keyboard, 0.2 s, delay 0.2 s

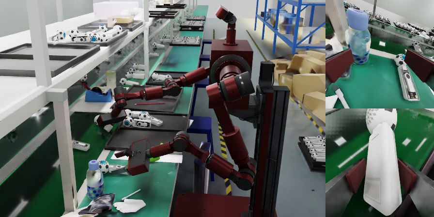R -343 839 1989, -41 70 58, 81 0 58, 50. L -195 731 1327, -92 37 13, 3 -27 96, 92. Camera 861, 0 34 94, 100 0 0

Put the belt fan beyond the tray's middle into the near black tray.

R> d1 r10 s1 x43
